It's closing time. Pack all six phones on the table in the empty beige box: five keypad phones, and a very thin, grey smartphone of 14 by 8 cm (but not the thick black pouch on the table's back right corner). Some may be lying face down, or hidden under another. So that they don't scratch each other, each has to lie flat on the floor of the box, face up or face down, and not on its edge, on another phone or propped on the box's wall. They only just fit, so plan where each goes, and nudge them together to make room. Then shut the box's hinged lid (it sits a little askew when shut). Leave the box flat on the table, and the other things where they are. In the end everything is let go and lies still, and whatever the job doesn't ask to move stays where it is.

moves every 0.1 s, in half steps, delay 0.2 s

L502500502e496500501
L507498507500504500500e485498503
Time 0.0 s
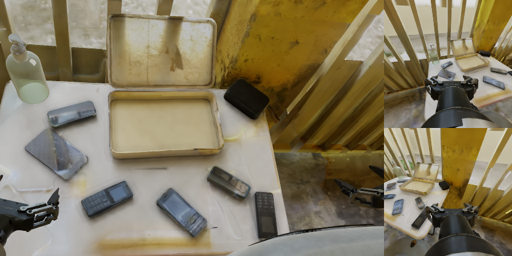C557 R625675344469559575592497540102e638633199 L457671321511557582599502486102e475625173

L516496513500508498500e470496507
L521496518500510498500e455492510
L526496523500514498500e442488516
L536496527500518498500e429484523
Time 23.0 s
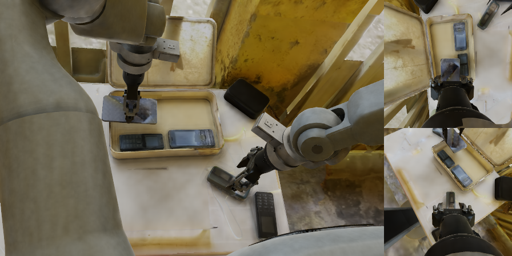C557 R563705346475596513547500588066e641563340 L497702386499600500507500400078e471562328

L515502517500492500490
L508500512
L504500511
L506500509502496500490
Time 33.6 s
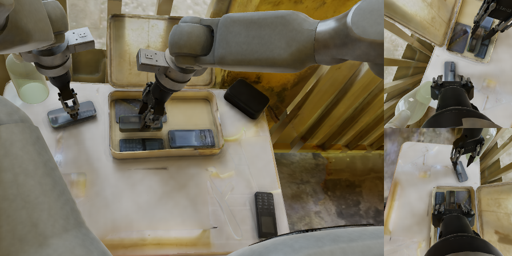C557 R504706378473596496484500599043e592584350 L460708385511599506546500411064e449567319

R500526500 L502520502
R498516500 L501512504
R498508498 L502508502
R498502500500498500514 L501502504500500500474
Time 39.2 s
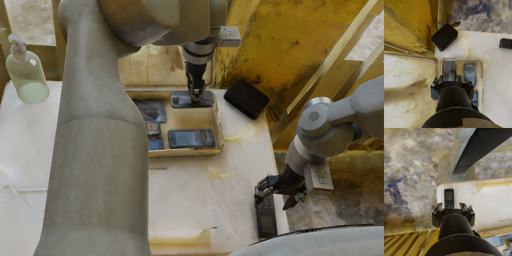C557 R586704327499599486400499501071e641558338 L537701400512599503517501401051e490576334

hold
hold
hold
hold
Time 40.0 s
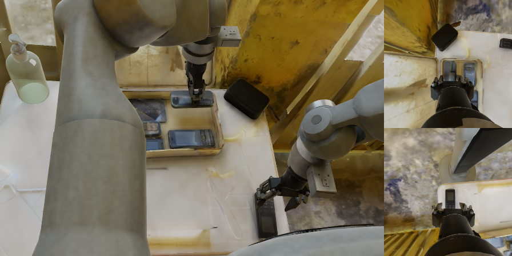C557 R587704327499599486400499500071e642558338 L537701400512599503517501401051e489577334

hold
R500506498500498500490 L500508498
R501512496500498500490 L500514498
R501522494498498500493 L500524498
R501528496 L500530500
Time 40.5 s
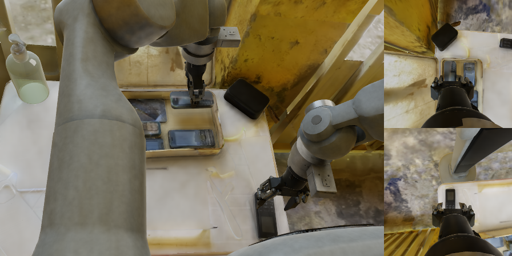C557 R587705327499599486400499499066e642559338 L537702400512599503517500402051e489578334

R500530498 L502534498
R500530498 L502534500
R500526498 L502528502
R500524498 L502524502
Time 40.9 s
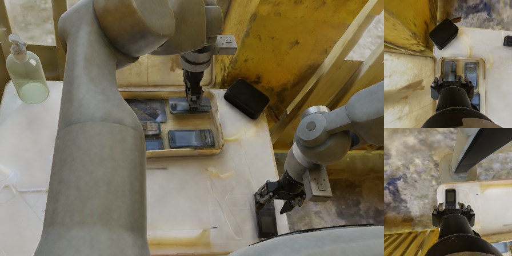C557 R588710327499599486400499498062e640562340 L537708399512599502518500402051e489582334

R500516498 L506514503
R500510498 L506508503
R498506500500500500475 L506502503500502500514
R498504500500500500475 L504500501500502500505
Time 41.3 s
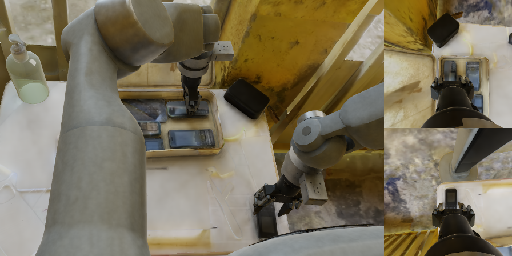C557 R588713326500599486400499498062e639565341 L537712400512599503518500402051e490586334

R498502500500500500483 L504500499
R498502500500500500489
R500502500500500500489
R500502500500500500489
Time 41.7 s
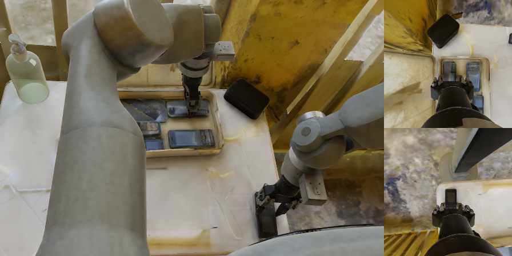C557 R588714327500599486400499499048e639565341 L537713400512599502517500401056e490587334

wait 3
R500486500 L500486500
R500472500 L500474502
R497448504 L503472493500500500465
R495432507500504500490 L506478477500500500465
R479440527502516500490 L509490451498502500476
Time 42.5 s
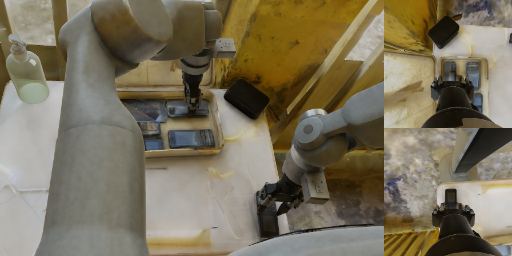C557 R588710326500599485400500499048e640563340 L537709400511599503517501401050e488585334

R465456544502526500490 L511498429498502498493
R475476538502518500490e509498496 L510502445
R472490544504520501490e504510503 L510508467e504486501
R466498542500528500490 L508512487e516492503
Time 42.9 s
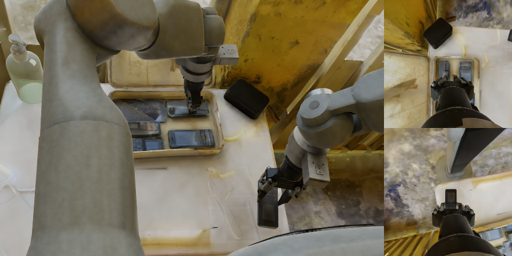C557 R584700331498599485401500511048e641557338 L537708391512599503517501402021e483579333

R475498538500520500490 L501510494
R480500533502516500490 L501510496
R479500527500518500490 L503512496
R479498527500516500490 L503514496
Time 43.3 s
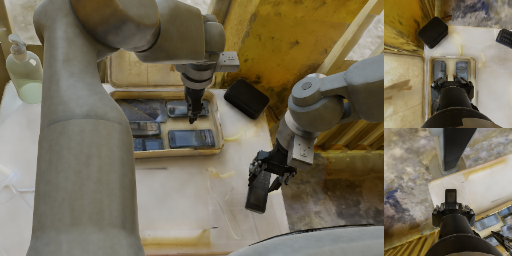C557 R578699338496599486403500526048e641559339 L538709389512599503517501401021e483578333

R483498525500512500490 L502512500
R486500518500510500490 L504510501
R489500514500508500490 L502508500
R492500511500506500490 L502506500e514496503
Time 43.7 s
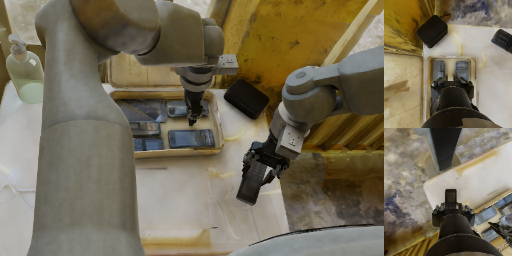C557 R575699343494599487407500536048e639560340 L538711388512599502517500401021e484579334

R492498511500506500490 L502504500e514496503
R492498509500506500490
R492498511500506500490 L502502502
R492500509500506500490 L502502502
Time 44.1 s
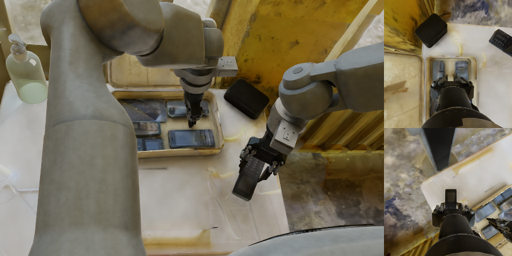C557 R573700345494599487409500541048e638561340 L538712388512599502517500401021e485579334

R495500505 L502502500500500500540
L504502501500500500540
L504502499500502500533
L502502498500500500514
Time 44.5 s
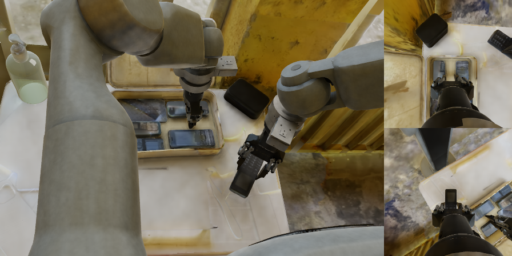C557 R572700347493599487410500544048e638561341 L538712389512599503517501401041e485579334

hold
hold
hold
hold
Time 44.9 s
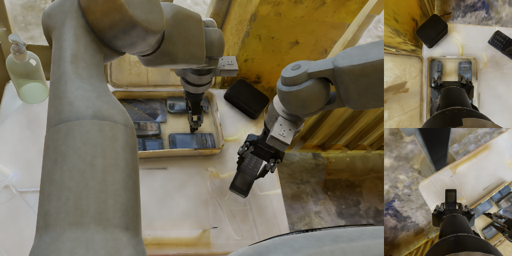C557 R572700347493599487410499544048e638561341 L539712389512599503517501401064e485579334

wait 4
L500480500500500500492
L500460500500500500492
L497438506500498498495
L493428507498496498500
L493436507
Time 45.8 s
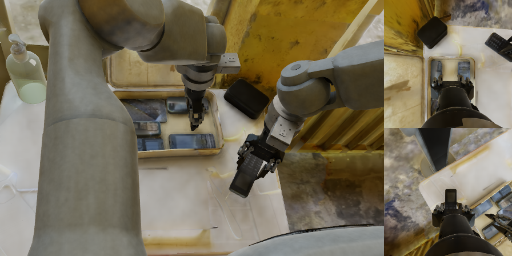C557 R572700347493599487410500544048e638561341 L538708388512599502517500401058e484576333

R494500509500504500490 L479448516496486491500
R487500516500510500490 L461456523493476484500
R478500530500518500490 L440460538493470482500
R473500538500524500490 L448464539493470480500
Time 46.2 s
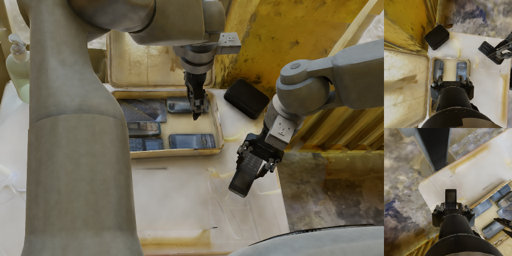C557 R571699347493599487411500546048e637562341 L535696389516599500524496403057e479569332

R469502545502526500490 L448468537495470481500e456492486
R467502545502526500490 L447470535497470481500e460490484
R468502543500526500490 L442468538499472482500
R469500545500526500490 L442468538500472480500
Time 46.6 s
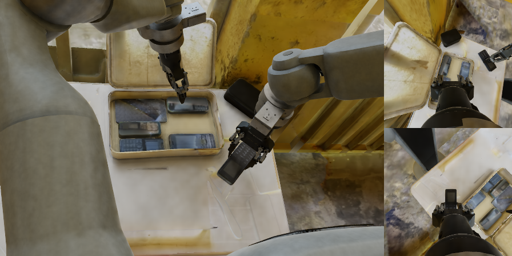C557 R565699355491599489420500560048e635564343 L525690395530595500543486411057e468569329

R469502545500526500490 L446468537500472480527
R469502545500526500490 L449470535502474480527e463494481
R470502543502526500490 L449470535504474480519e467490482
R469502545502526500490 L440470536503474482505
